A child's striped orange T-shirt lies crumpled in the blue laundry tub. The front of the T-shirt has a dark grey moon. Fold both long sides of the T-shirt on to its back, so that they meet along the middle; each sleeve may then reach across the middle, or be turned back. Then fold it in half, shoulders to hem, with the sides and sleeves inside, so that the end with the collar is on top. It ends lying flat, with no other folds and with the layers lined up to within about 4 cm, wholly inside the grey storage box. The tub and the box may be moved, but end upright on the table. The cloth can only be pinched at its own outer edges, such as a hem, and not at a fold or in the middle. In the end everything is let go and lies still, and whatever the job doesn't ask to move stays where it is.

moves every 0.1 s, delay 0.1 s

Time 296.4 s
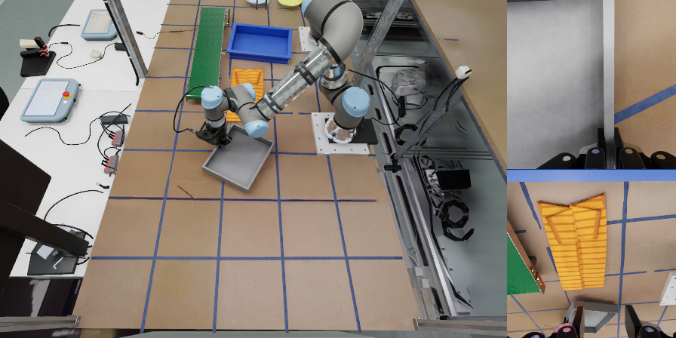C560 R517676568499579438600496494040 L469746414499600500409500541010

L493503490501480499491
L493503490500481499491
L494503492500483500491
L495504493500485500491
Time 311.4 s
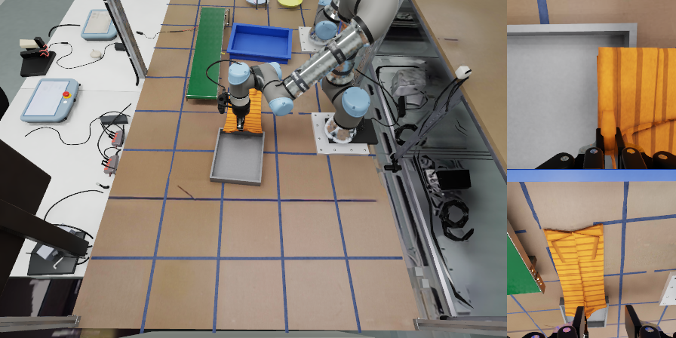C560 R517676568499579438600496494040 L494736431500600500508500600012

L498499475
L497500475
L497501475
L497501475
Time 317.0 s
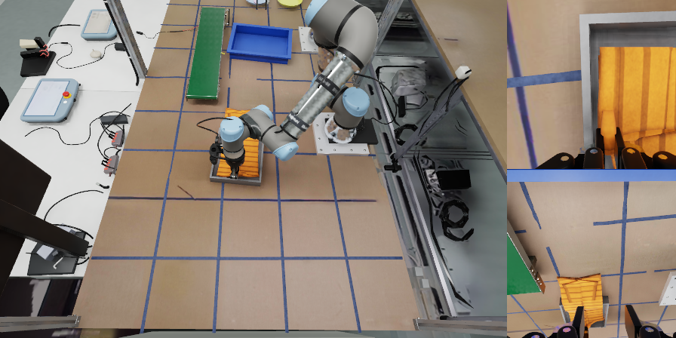C560 R517676568499579438600496494040 L490746379501600500509500600012

L499500498
L499500499
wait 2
L499499500500500499522
L500498500500500499522
L500492501500500499522
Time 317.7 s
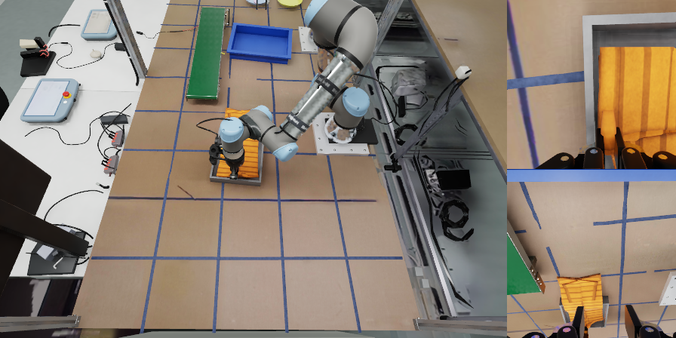C560 R517676568499579438600496494040 L489746378500600500510500600012

L500486502500500500522
L501473506500500500517
L500460509
L501447516
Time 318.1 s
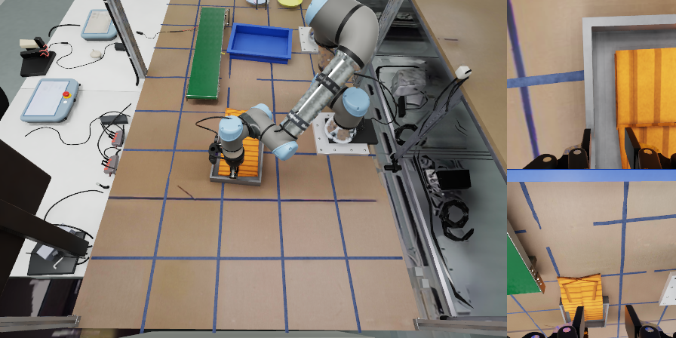C560 R517676568499579438600496494040 L489742379501600500510500600034

L501438522
L501450519
L501464514
L501479509
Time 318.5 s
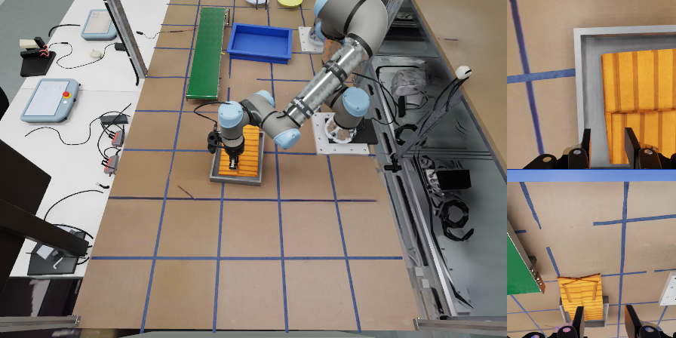C560 R517676568499579438600496494040 L489729383501600500510500600034

L501489505
L500495503
hold
L500502499
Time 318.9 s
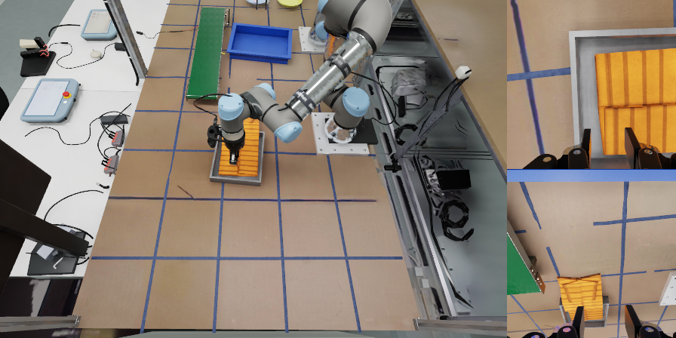C560 R517676568499579438600496494040 L489726385501600500510500600034

L500504498
L500504498
L500504498
L501504499
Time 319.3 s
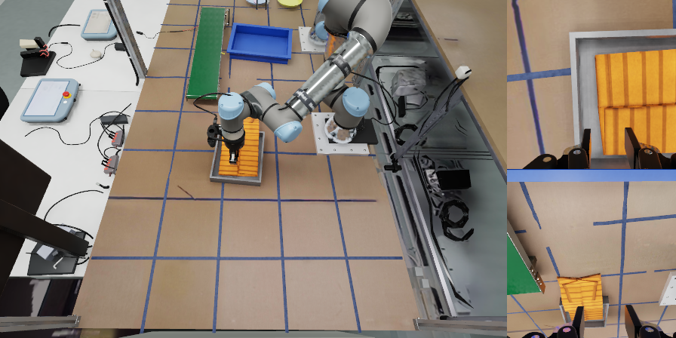C560 R517676568499579438600496494040 L489726384500600500510500600034

L501503500
hold
hold
hold
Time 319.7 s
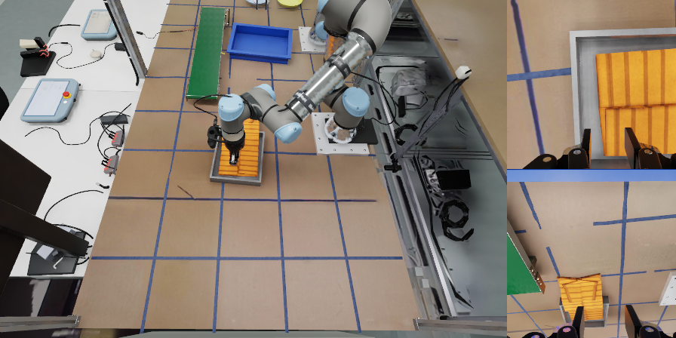C560 R517676568499579438600496494040 L489727384501600500510500600034

hold
L498497511
L496492540
L496486580
L501479622
L503482607
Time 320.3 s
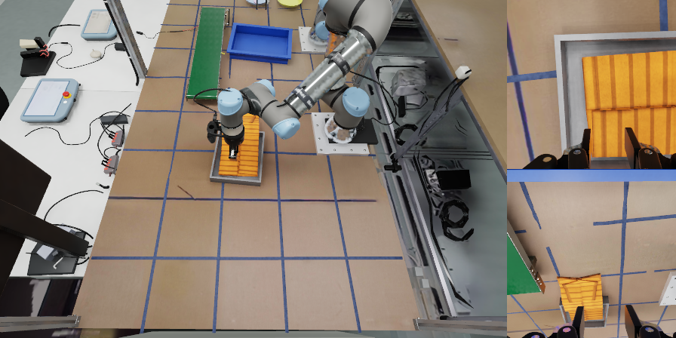C560 R517676568499579438600496494040 L488725396501600500510500600034

L513480628
L526480639
L524484612
L533484616
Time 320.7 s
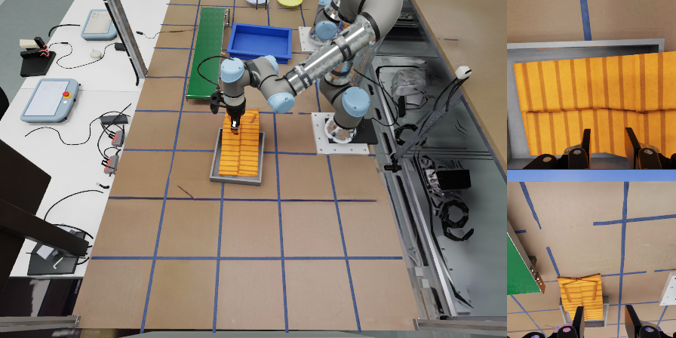C560 R517676568499579438600496494040 L491720428501600500510500600034

L538486605
L535489587
L527492561
L518495537
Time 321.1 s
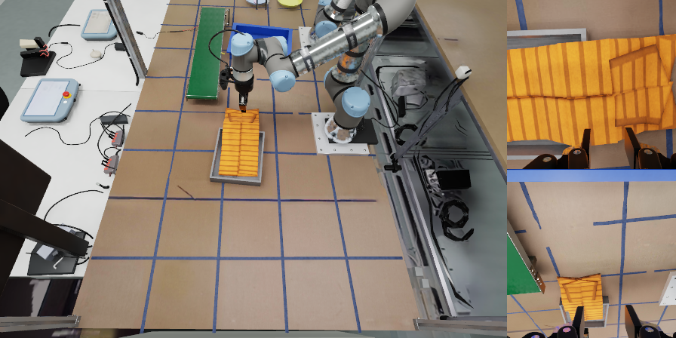C560 R517676568499579438600496494040 L499717451501600500510500600034

L510497519
L505498509
L502499504
hold
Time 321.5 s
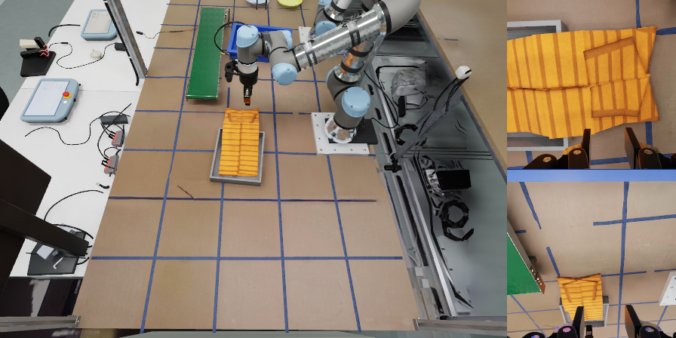C560 R517676568499579438600496494040 L502717457501600500510500600034

L498500497
L498500496
L498500496
L498500497
